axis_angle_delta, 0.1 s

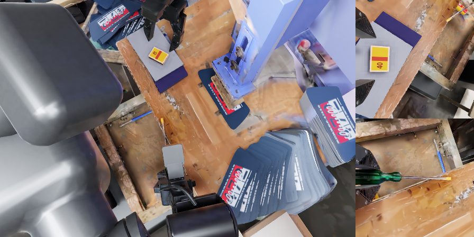R 151 -129 38, 7 37 -93, 93 -37 -7, 26. L 329 223 76, -35 -19 -92, -50 87 1, 69. Camera 135 -197 957, 13 21 -97, 85 -52 0

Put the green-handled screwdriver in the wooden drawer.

right position: -2.9 -0.1 -1.6; rotation: 0.10 0.36 0.93 5.4; gripper: 1.2
left position: -0.4 -0.3 -1.0; rotation: -0.34 -0.40 0.85 0.2; gripper: 6.9
